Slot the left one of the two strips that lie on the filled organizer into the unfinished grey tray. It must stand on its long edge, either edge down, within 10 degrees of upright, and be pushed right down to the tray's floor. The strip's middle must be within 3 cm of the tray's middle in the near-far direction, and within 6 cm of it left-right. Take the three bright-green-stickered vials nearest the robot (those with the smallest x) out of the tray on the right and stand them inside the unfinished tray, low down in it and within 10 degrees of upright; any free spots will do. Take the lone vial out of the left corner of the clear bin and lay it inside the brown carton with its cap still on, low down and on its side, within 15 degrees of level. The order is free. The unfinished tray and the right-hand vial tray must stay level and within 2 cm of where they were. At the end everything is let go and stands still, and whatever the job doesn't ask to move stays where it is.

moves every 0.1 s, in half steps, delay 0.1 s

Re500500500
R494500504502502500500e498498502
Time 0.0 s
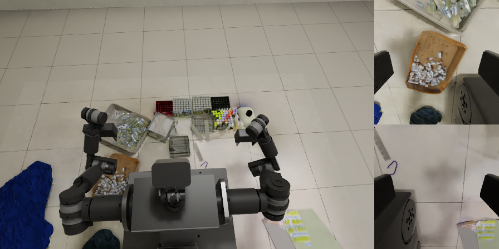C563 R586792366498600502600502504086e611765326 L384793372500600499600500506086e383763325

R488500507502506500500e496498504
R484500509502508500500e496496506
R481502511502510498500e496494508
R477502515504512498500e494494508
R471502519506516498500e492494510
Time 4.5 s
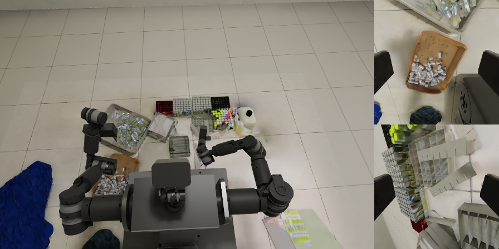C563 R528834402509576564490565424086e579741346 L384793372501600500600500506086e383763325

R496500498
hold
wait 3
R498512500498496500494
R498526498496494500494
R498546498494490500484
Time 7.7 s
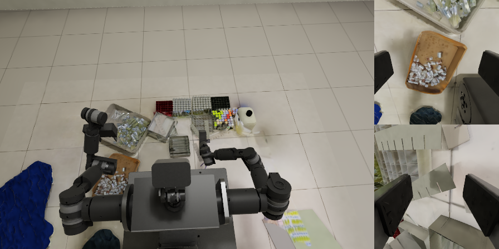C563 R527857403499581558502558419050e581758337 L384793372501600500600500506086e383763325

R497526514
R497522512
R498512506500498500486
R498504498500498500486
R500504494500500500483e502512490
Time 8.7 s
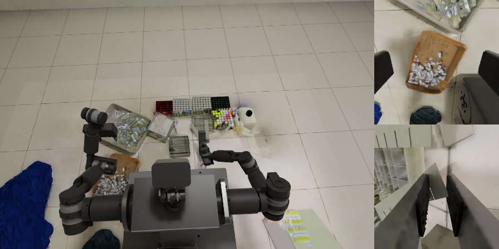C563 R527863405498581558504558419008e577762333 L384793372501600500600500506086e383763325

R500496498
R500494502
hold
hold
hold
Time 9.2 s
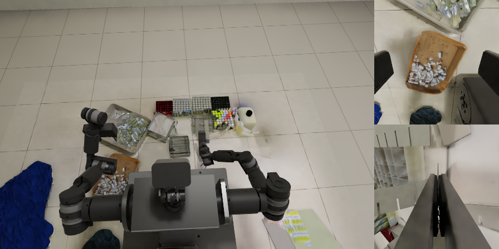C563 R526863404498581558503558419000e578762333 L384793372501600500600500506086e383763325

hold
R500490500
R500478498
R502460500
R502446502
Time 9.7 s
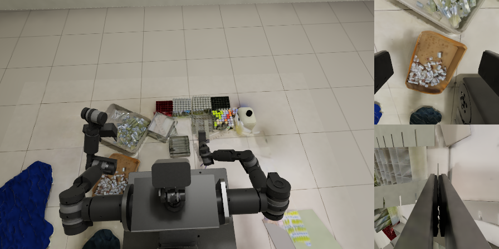C563 R526859404498581558503558419000e580760335 L384793372501600500600500506086e383763325

R504422504
R502404502
R502408504e533480512
R502422502e526492503
R504448498
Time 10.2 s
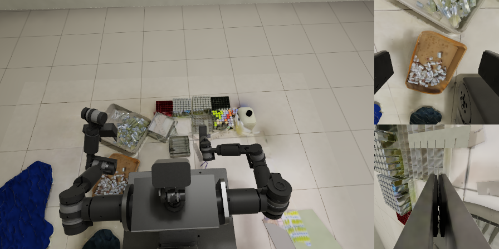C563 R526838404498581558504558419000e588753340 L384793372501600500600500506086e383763325

R502468500
R500486500
R500496500e500512492
Re498514492
hold
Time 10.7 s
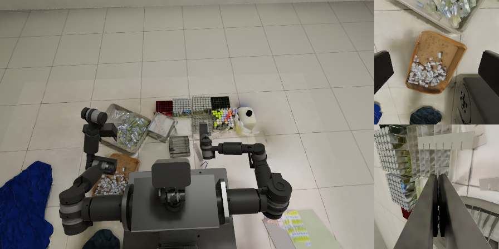C563 R527831404498581558503558419000e591752340 L384793372501600500600500506086e383763325

hold
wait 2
R498500500500502502500e496500500
R492500496498508504500e492498502
R486500493496514510500e486494505
R478500489493520516500e484490507
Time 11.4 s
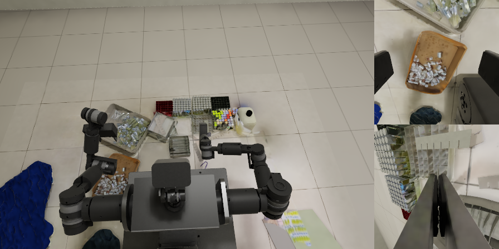C563 R526832403499582557498557418000e590753340 L384793372501600500600500506086e383763325

R477500485491526518500e478488507
R469500481489530520500e474488509
R465500478489534524500e470484509
R463498476489540524500e468482508
R461496472487542523500e464480508
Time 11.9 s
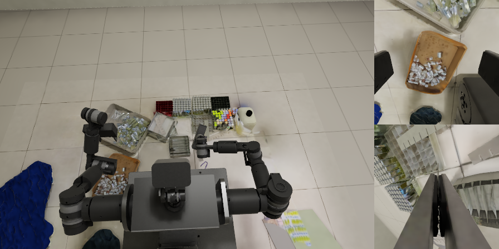C563 R518832399498587550464546419000e583749342 L384793372501600500600500506086e383763325

R457496468487544525500e464478508
R459494468487546523500e464478506
R460492466485548521500e462476504
R460492464485548521500e462476504
R462492464487548519500e466476502
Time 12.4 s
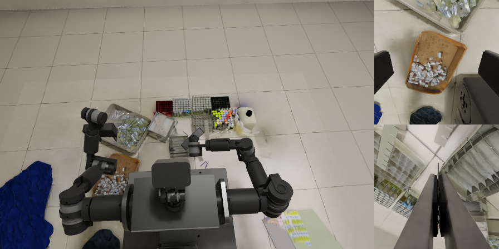C563 R508831390498592539424524440000e573743344 L384793372501600500600500506086e383763325

R464492464487546517500e466478500
R466490464489542516500e470478501
R470490467489540514500e472480499
R475492471491536512500e476482499
R479492475492530510500e478484499
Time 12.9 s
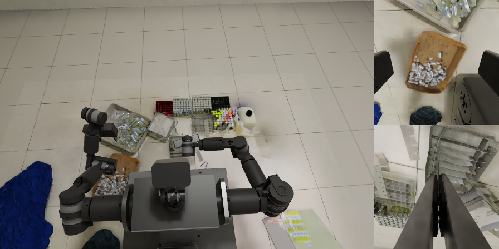C563 R499828381498595530403506475000e565738344 L384793372501600500600500506086e383763325

R483494479494524506500e482488497
R487496483496520504500e484488499
R492498490498510504500e492488502
R498500496e498488504
Re496488502
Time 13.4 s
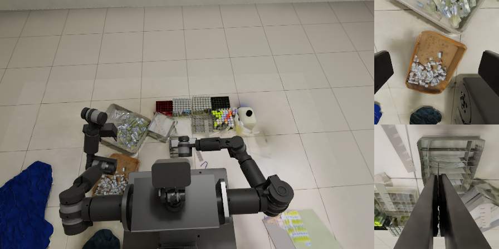C563 R496827377498596526400501491000e561737343 L384793372501600500600500506086e383763325

Re494488502
Re494488502
Re494488502
R498508500
R498518500
R500522500
R500522500e501544482
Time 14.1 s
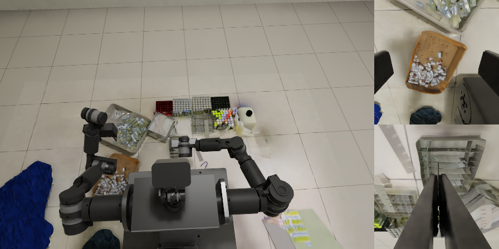C563 R496829377498596526400500492000e561738343 L384793372501600500600500506086e383763325

R500512500e501538484
R500506496
hold
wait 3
R502504510
R503506520
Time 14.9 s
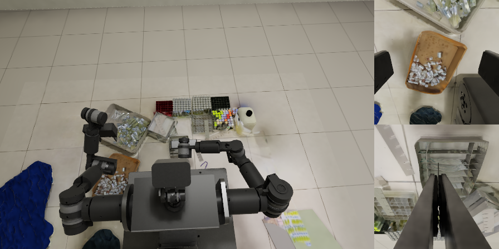C563 R496832377498596526400500492000e561743340 L384793372501600500600500506086e383763325

R503516520
R501526518502498500500e493534480
R502536510e491542474
R500540502
R500538496
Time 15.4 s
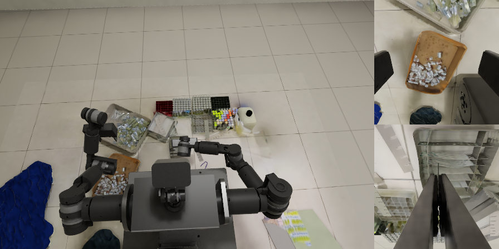C563 R497838382498596527400500491000e560748337 L384793372501600500600500506086e383763325

R498536492
R501530484
R501524478
R501526480
R503528484e501524484
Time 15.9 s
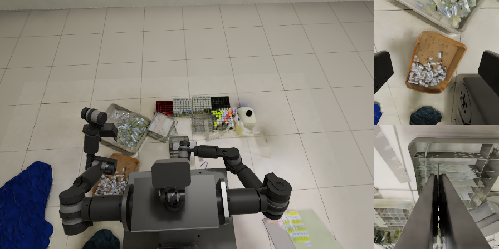C563 R497846378498596527400500491000e559753334 L384793372501600500600500506086e383763325

R500530492e497522482
R500532498
R498532500500500502500
R498530502
R500530500498498502500
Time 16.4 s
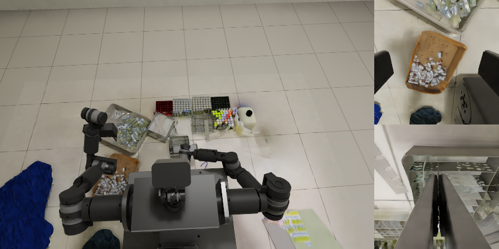C563 R497854378497596527400500491000e557757330 L384793372501600500600500506086e383763325

R498530498
R500524496
R498520492500500502500
R500510498
hold
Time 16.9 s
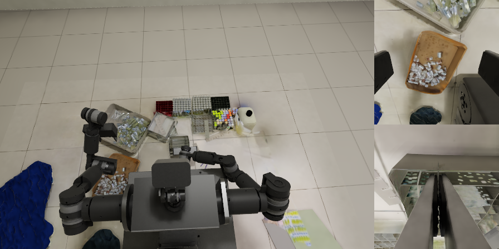C563 R497860377495596526401498490000e555759327 L384793372501600500600500506086e383763325

hold
hold
hold
R500500500500500500522
R500500500500500500522
R500500500500500500509
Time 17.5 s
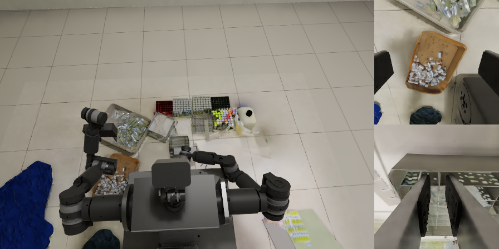C563 R497861377495596526401498490018e555759327 L384793372501600500600500506086e383763325

hold
hold
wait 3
R500492504
R500484508
R500482510
